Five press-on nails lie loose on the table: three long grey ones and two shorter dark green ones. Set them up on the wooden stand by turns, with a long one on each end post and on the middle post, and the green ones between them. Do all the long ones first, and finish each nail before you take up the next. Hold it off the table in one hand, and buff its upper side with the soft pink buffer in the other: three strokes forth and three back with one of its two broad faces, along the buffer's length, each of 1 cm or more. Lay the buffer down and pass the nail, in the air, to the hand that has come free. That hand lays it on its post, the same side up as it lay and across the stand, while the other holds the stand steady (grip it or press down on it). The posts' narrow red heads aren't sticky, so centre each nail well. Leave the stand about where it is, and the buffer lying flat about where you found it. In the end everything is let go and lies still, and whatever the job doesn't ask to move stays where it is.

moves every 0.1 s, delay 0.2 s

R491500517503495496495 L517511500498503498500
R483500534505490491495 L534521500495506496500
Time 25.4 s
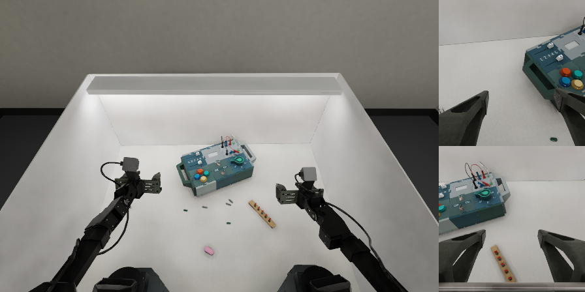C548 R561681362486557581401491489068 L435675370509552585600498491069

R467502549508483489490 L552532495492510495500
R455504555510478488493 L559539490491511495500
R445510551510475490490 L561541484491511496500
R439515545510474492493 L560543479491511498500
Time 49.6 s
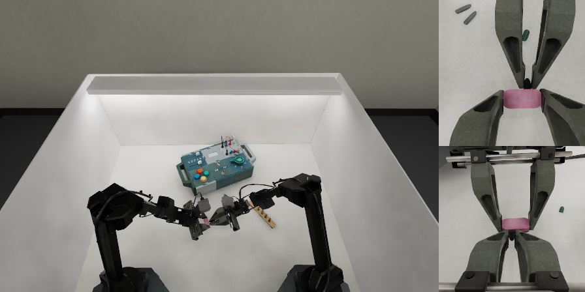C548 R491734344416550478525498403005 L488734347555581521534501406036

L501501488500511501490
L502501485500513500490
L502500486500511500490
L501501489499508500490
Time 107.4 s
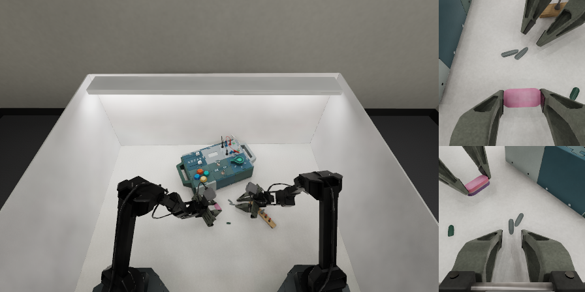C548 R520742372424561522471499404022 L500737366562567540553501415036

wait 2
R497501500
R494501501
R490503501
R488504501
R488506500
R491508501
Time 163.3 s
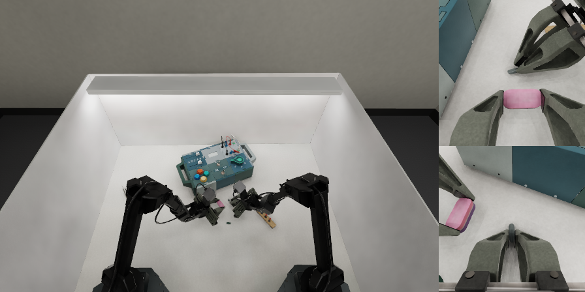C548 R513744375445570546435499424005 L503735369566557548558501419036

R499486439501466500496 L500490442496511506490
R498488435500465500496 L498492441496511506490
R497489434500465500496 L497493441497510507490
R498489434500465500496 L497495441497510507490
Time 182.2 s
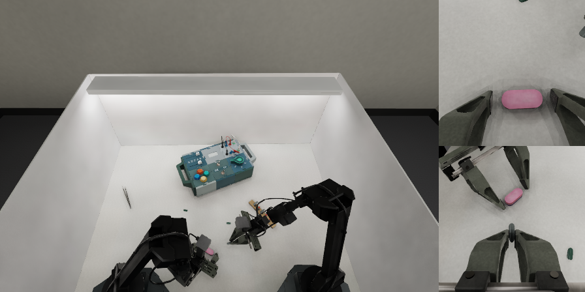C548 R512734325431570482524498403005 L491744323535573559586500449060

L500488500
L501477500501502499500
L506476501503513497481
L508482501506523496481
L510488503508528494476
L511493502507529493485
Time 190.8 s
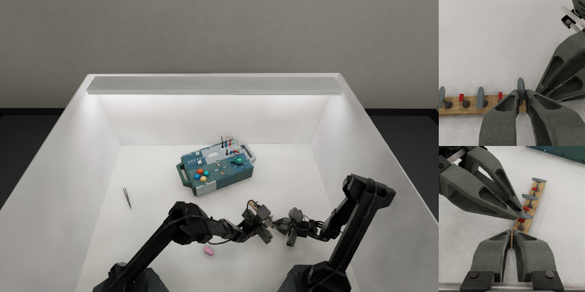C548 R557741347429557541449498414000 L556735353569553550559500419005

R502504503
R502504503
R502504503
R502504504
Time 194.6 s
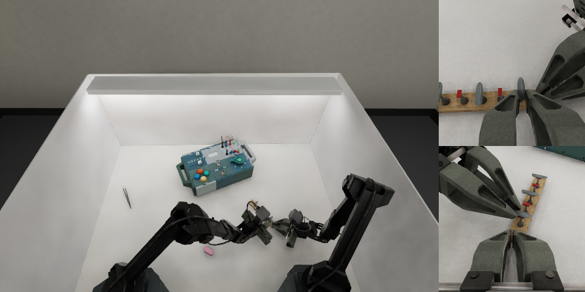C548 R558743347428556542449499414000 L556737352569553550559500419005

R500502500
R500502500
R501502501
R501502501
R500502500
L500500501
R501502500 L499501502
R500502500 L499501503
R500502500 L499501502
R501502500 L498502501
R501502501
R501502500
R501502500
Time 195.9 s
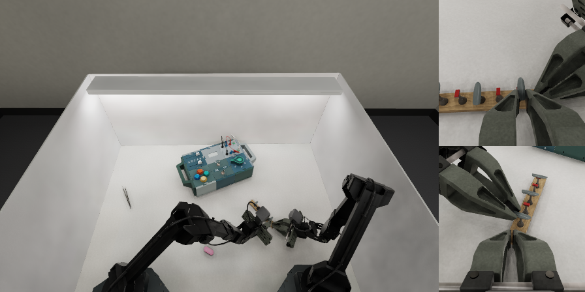C548 R558743347428556542449499414000 L556738352569553550559500419005

L499501502
R500502500 L499501502
R500502500
R501502500
R501502500 L499500503500499500496
R500502500 L498500504500498501496
L498501504
R501502500 L499501502
hold
R501502500
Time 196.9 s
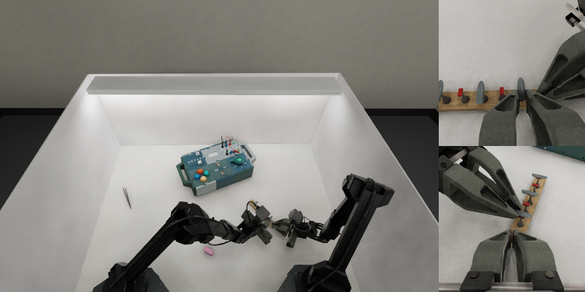C548 R558743347428556542449499414000 L555738353568553551560500420005

hold
R500502500
R500502500
hold
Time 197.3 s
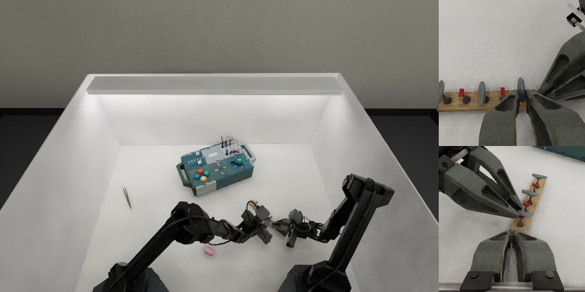C548 R558743347428556542449499414000 L555738353568553551560500420005

R501502500
R500502500
R501502500
hold
R501502500
hold
R500502500 L500499500
R500502500 L501499498501501500496
R500502499 L501500498
L501499497
R501502500 L501499497
R500502500 L502500496
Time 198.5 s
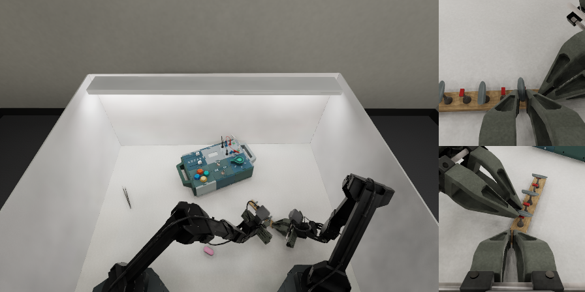C548 R558743347428556542449499414000 L555738353567553551560501420005

R500502500 L501500496
R501502500 L501500496
R501502501 L501500498
R501502500 L500500498
R501502500 L501500498
R501502500
R500502500
R501502501
R501502501
R501502501
hold
R501502500 L499501499
R501502500
R501502501 L500501498
L500501498
R500502499
hold
R501502501
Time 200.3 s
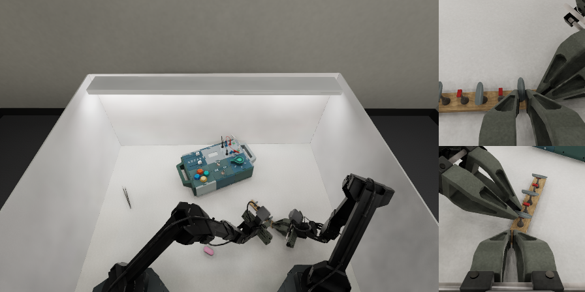C548 R558743347428556542449499414000 L556738353568553551560501420005

R500502500
R501502500
hold
R501502500 L499502500
L499502500
hold
R501502500
R501502501
hold
R500502500
hold
L500500500
R501502500 L500502500
R501502500 L500503500
R501502500 L500502500
R500502500 L499504500
R501502501 L499504500
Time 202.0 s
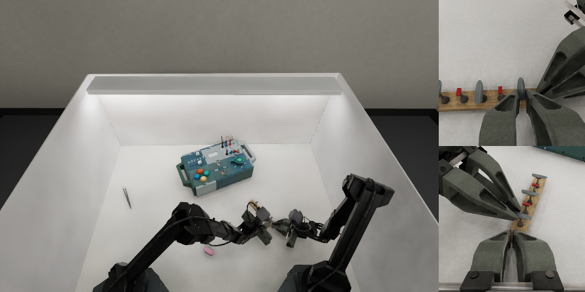C548 R558743347428556542449499414000 L556738353568553551560501420005

L500500500
R501502501 L500500500500500500496
hold
R501502500
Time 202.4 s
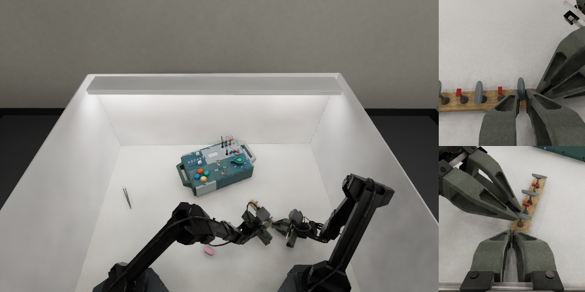C548 R558743347428556542449499414000 L556738353568552551560501420005

R501502501 L501500500500500500514
L500500500500500500512
R501502501 L501499500500500500508
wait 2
R501502500
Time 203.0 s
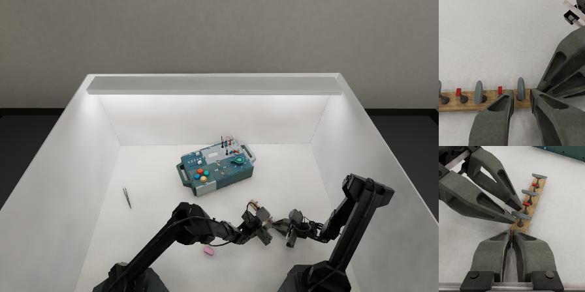C548 R558743347428556542449499414000 L556739353568553551560501420016

R501502500
hold
hold
R501502500
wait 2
R501502500
R500502500
R500491500 L495493497
R500480500 L490488494
R491470501500497501514 L474481486499498501510
R481467501500494502507 L462476481498495502510
R464479501501488502509 L444484475495491506519
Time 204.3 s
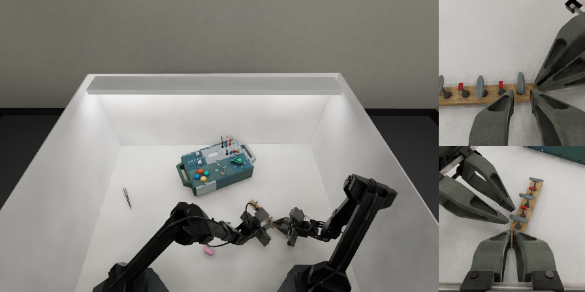C548 R558741348429556542448498415000 L554738352567554551560502420016

R452492501502484502500 L433491472493488508515
R445500502502483503511 L426497471491486509522
R445503505501484503508 L424499471490485510515
R445504506501484503508 L422501471489485510514
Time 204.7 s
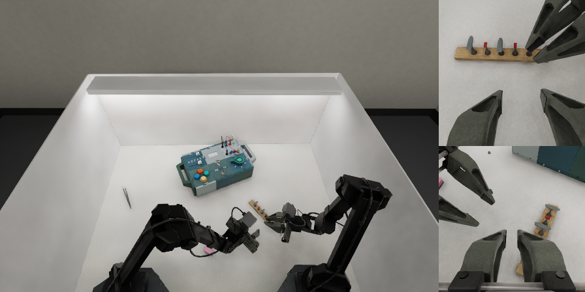C548 R546734347423554533460498408013 L534732342557562554568501427042

R445504506501484503500 L422503470488485510508
R449503506501485503500 L428504472489486509500
R454502506501486503500 L433505474490488508500
R464502505501489502500 L447510480492490506500
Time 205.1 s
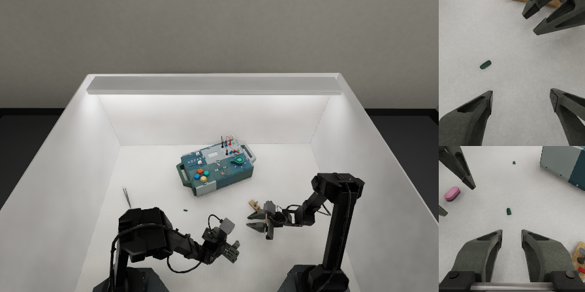C548 R528735347416552517478497402023 L509732331541574554580500439060

R472501505501492502500 L458515485493493505500
R483499504501496501500 L474518491496495504500
R491498503 L484519495498498503500
R495498503 L490515497499499503500
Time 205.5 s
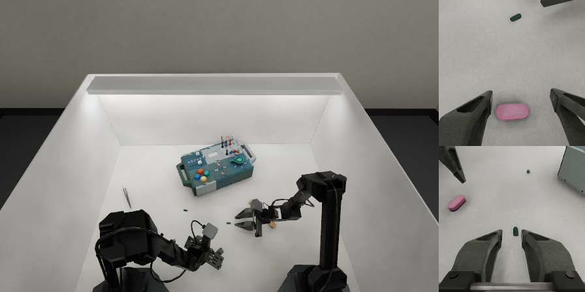C548 R516737348414550507490497401023 L494734324532580551586499448060

R497498504 L490511498499500503500
R497498504 L492508497499500503500
R497498502 L491507498499499503500
R498499501 L491506499499499503500
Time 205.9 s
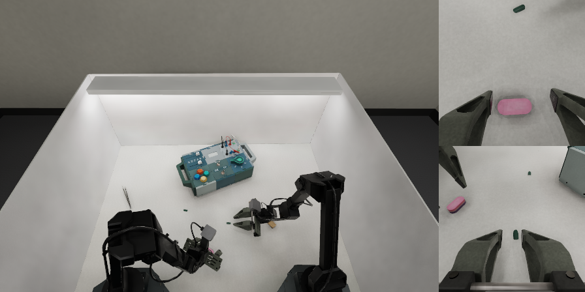C548 R515736348414550507490497401023 L493737324532580550586498449060

L492506498
L493505499
L495504499
L497502499
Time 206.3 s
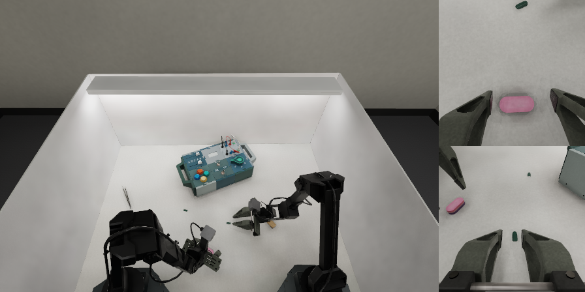C548 R515736348413550507491497400023 L492738323530581550586499449060

L498501500
hold
hold
hold
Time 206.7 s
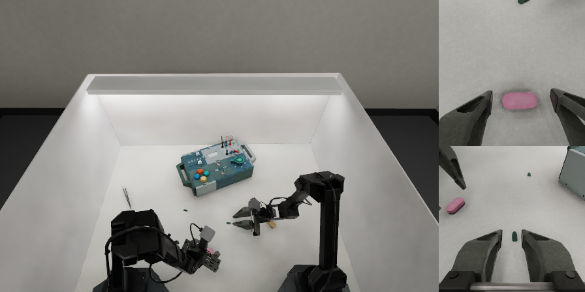C548 R515736348413550507491497400023 L491738323529582550586500449060

L499507500
L499515500
L499517500
L502515501
L502508501
L504502502
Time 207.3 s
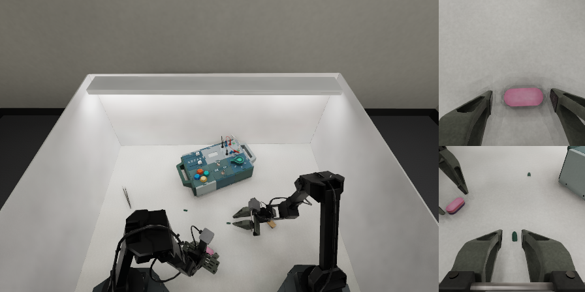C548 R515736348413550507491497400023 L489743322528582549586501449060

L506499502
L506498502
L505498502
L506498502
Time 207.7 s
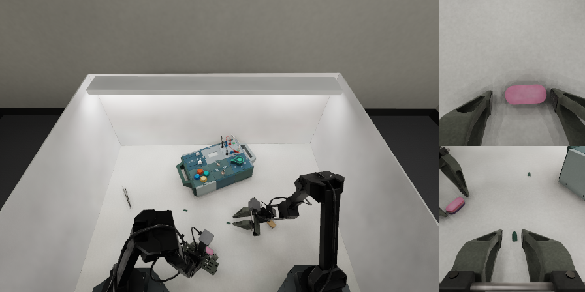C548 R515736348413550507491497400023 L489745322528582549585502448060

L504499502
L503499501
L502499501
hold
hold
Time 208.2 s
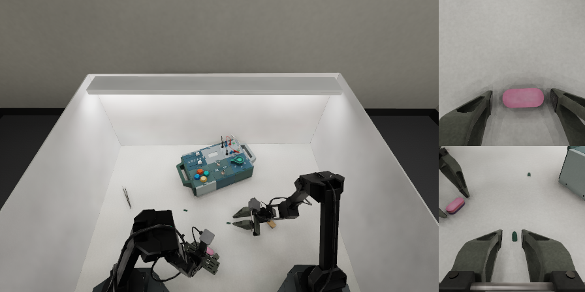C548 R515736348413550507491497400023 L490745323529582549586501449060

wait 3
L500500500500500499460
L499500500500500500460
L499500500500500500460
L498501500500500500465
L499500500500501500465
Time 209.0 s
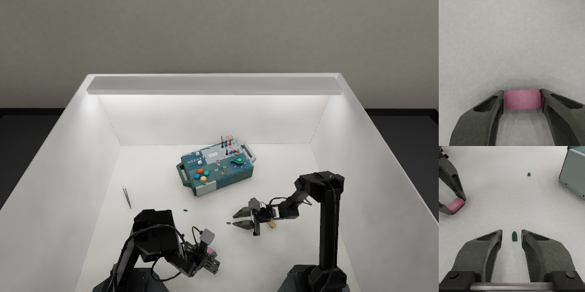C548 R515736348413550507491497400023 L491745323530582550586500449036

L499500499500501500465
L499492501500502501490
L499483503500503501490
R500501500 L506482511500511500490
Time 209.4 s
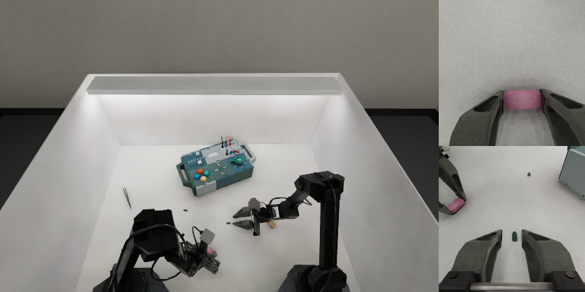C548 R515736348413550507491497400023 L491744323530582549585500448036

R499502500 L509487519500518499490
R499502499 L510492524500522500490
R499503500500501500500 L512494523500523500490
R499504500 L516494522501522499490
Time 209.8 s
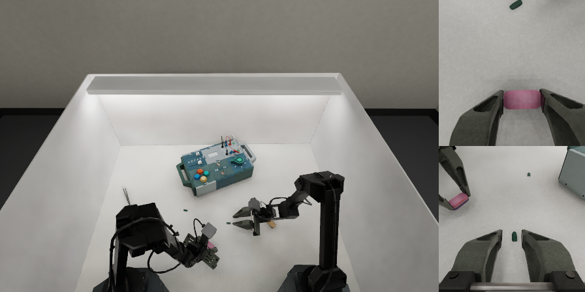C548 R515736349413550507491497400023 L492740327536582544577501436036

R498505498 L517494522501521499490
R499505497 L515495521501521499490
R499505498499501500500 L514496520502520499490
R499505498 L512497519502519500490
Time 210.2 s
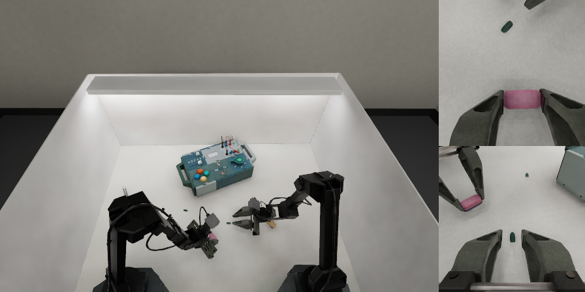C548 R515736349413549508490498401023 L496739335546582534560499420036

R499506497 L512497518502519500490
R499506496 L511498519502519500490
R499506497 L511498520502518501490
R499508497499501500500 L512497520502519500490
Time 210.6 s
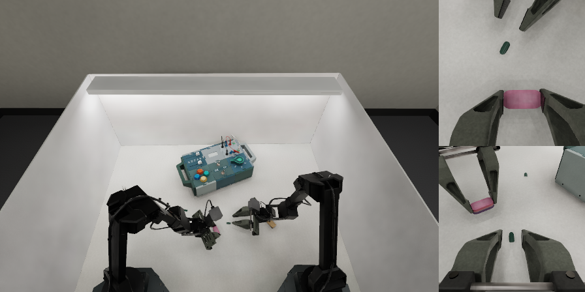C548 R514737350413549509489498401023 L499739341553582523542499409036

R499509498 L513496522502521500490
R499514496 L509496516502515500490
R499518497 L505497510503509500490
R499513497 L505497506502505499490
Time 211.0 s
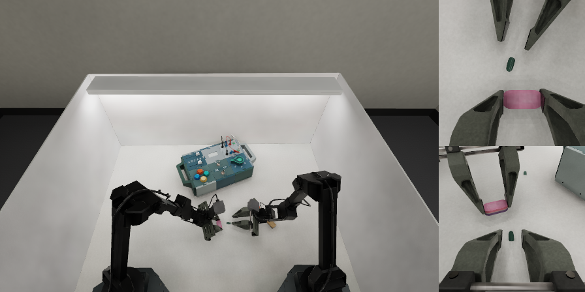C548 R514738350414549510488499401023 L502738347556582512522499403036

R499508497 L505496506
R499504497 L503496506
R499504497 L503497504
R499504497 L503497505
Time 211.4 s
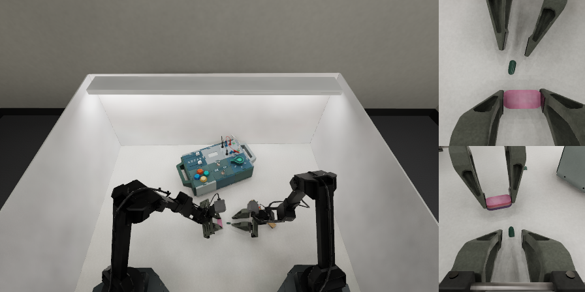C548 R514741350414549510488498401023 L502738348556582509516500401036

R499504497 L503497505
R500503497 L502497503
L502497503
L501498503
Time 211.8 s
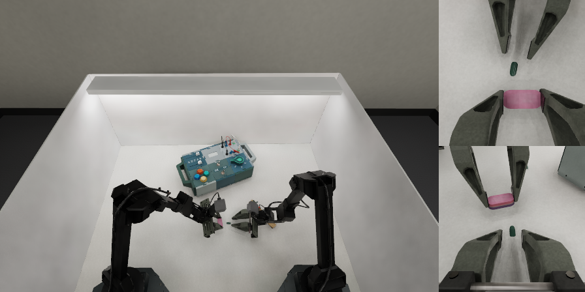C548 R514742349414549509488498401023 L503738348557582509516500401036

L500499502
hold
hold
hold
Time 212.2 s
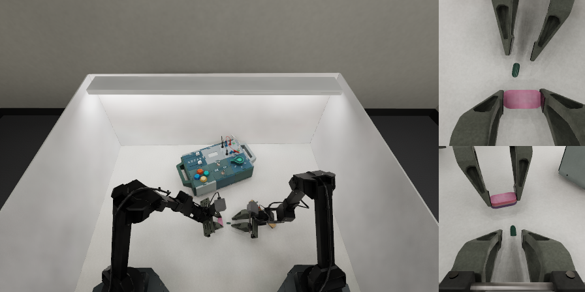C548 R514742349414549509488498401023 L503738349557582510516501401036

R497500501
R495501501500499500500
R493503501500498500500
R493504503500498500500
R495505503
R497506502
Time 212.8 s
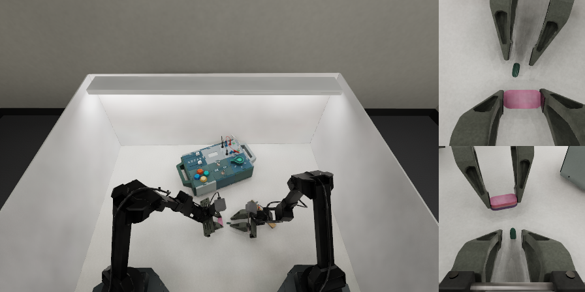C548 R512743349413549508489498401023 L503738349557582510516501401036

R499504501
hold
hold
hold
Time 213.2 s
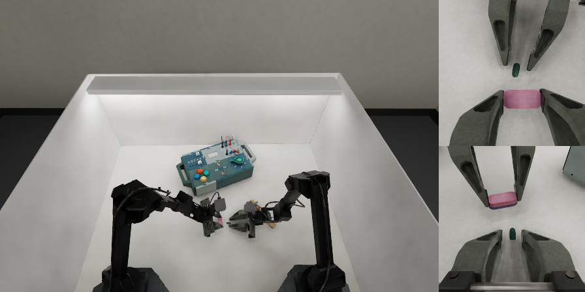C548 R511745349413549507490498401023 L503738349557582510516500401036

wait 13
R501500500
R500502500
R500503501
R501503501
R501504500
R501505500
R500500500
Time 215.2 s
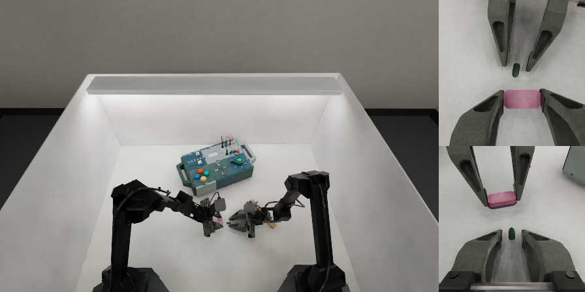C548 R511745350413549507490498400023 L503738349557582510516500401036

R500500500500500500500
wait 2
R500502500
R500503499
R500503499500500500477
R500503499500500500477
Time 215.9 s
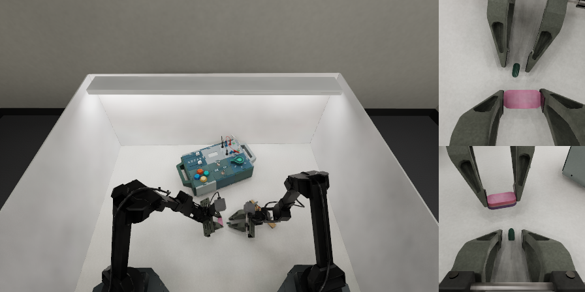C548 R511745350413548507491498400023 L503738349557582510516500401036

R501503498499500500490
R500503499
R501503498
R501502499
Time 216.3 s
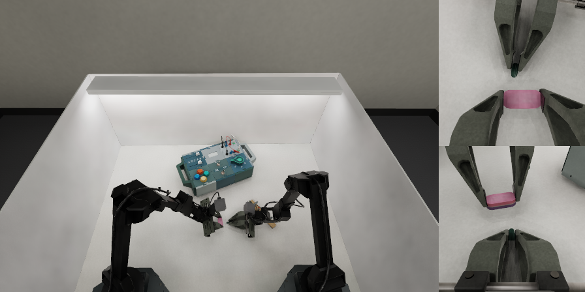C548 R511745350413548508491499400005 L503738349557582510516500401036

R500492498500499499496 L499492499501499500490
R498482495499498499496 L497485496
R486474478500486499496 L485482479500493501490
R474471460500475500496 L473485462499488501490
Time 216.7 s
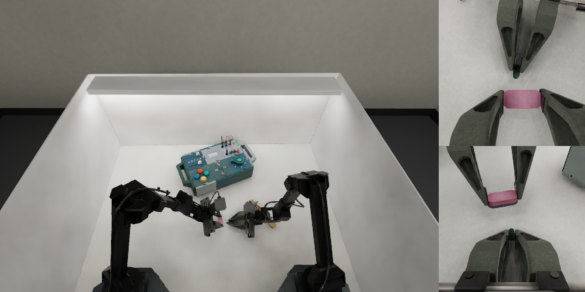C548 R511745350413548507491499400005 L503737349557581510516501401036

R472476456501474500496 L472490459499487501490
R475480462501477500496 L474494464498488501490
R486486480501487500496 L483500476498492501490
R494491494501494501496 L490503487498496501490
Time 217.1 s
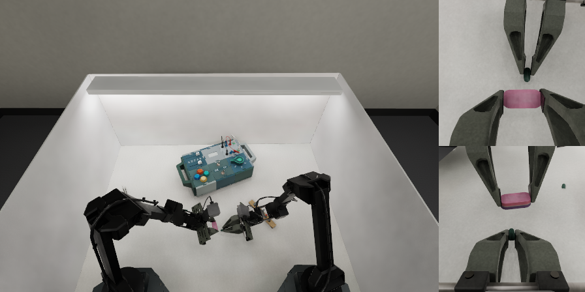C548 R504737337415550484517498401005 L496729340556581519529502404036

R499494502 L495505492
R500495504 L496505494
R499495504 L497505495
R499495505 L497505494
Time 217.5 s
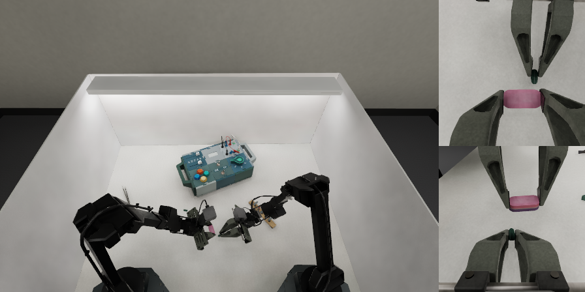C548 R502735333416550477525498403005 L494728337555581522535502406036

R500495504 L497505495
R501497502 L499504496
L499503498
L499503498
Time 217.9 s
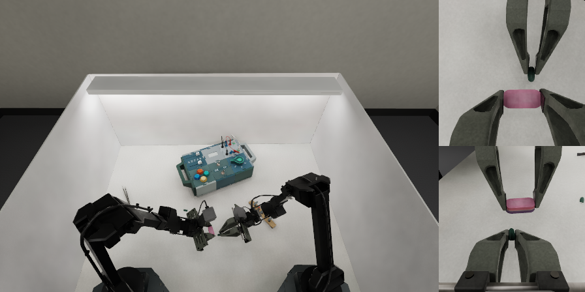C548 R501734333416549477525498403005 L494729336555581521534501406036

hold
hold
hold
hold
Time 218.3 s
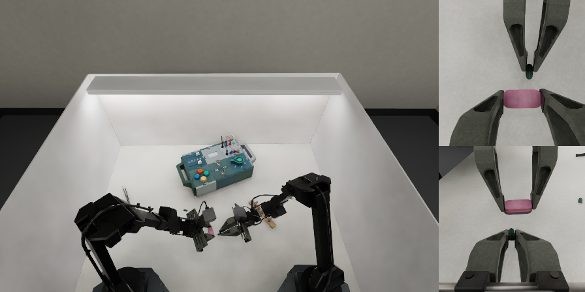C548 R501734334416549477525499403005 L493730335554581521534501406036

hold
L504501501
L508502502
L511502503
L515501506
L513500507
L511499507
